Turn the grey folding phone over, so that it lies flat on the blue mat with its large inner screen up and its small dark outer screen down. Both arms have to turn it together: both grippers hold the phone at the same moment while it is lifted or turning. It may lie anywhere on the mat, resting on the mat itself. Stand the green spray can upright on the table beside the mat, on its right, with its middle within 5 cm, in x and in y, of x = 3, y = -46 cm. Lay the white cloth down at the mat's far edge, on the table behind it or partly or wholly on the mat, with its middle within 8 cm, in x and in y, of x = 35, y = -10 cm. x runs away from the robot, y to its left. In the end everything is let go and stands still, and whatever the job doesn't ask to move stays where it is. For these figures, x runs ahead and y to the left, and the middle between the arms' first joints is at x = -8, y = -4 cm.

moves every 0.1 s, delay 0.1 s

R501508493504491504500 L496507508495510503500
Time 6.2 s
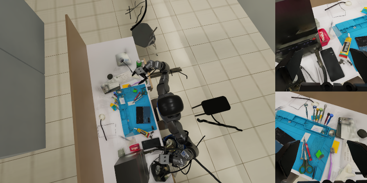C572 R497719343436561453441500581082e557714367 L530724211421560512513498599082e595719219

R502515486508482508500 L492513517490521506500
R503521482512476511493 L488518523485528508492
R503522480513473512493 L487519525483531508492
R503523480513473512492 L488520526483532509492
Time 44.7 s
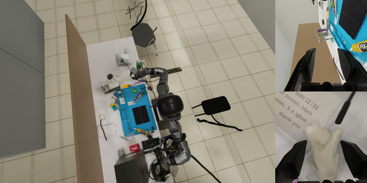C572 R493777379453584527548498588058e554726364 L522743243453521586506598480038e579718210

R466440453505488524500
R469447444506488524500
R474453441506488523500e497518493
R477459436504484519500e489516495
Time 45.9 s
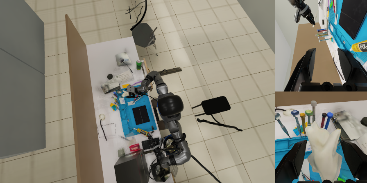C572 R475745319416554490488500599058e535731360 L522743243453521586506598480038e579718210

R494501431499477501500
R491505433500478502500
R489507433500478503500
R486516437503484495500
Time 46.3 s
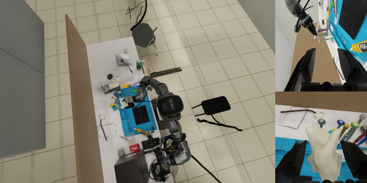C572 R473746295422553467462501592058e520735349 L522743243453521586506598480038e579718210

R483520440506491489500
R478533451509496484500
R475544462510498481500
R468550481510499481500
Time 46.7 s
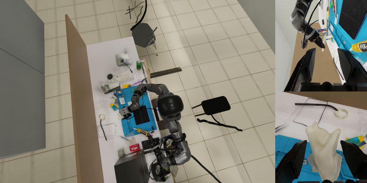C572 R468753277432563462451500587058e509736333 L522743243453521586506598480038e579718210

R463549493510500482500
R472539499506500490500
R482527498501500497500
R489510495498500502500
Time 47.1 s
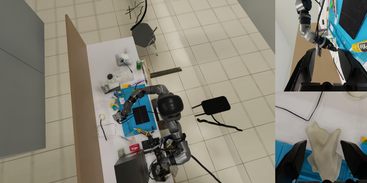C572 R459775274451583473451499587058e504731321 L522743243453521586506598480038e579718210

R491499491496499504500
R495496492498498503500
R497495492498498502500
R498494493
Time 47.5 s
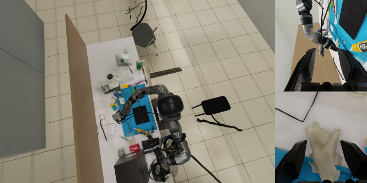C572 R457778274449581473452500588058e504732320 L522743243453521586506598480038e579718210

R498494493
R499494493
R499494493
R499494492
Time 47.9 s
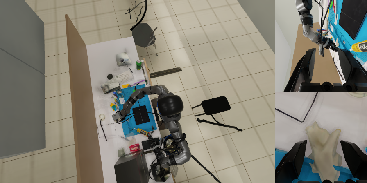C572 R456778274449582473452500588058e504732320 L522743243453521586506598480038e579718210

R499493492498498501500
R499494493
R499494494
R499494494
R499495495
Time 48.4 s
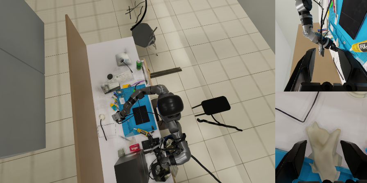C572 R457778273449582472451499587058e504732319 L522743243453521586506598480038e579718210

R498495497
R497496499
R497497500
R498498500
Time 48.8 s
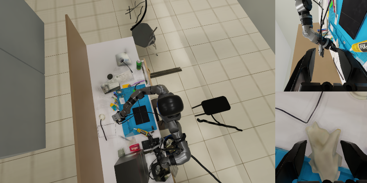C572 R457778272450581471450500587058e504732319 L522743243453521586506598480038e579718210

R498498501
R499498501
R499499500
hold
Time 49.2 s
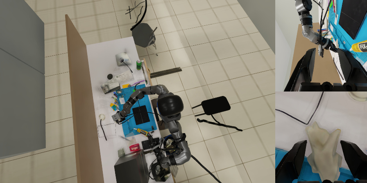C572 R456777272449581471450500587058e504731319 L522743243453521586506598480038e579718210

hold
hold
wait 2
R500500500500500500524
R500500500500500500524
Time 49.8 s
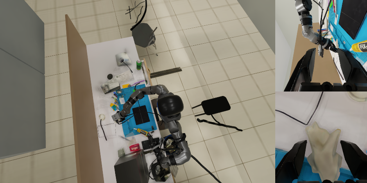C572 R456777272449581471451500587063e504731319 L522743243453521586506598480038e579718210

R500500500500500500515
hold
hold
hold
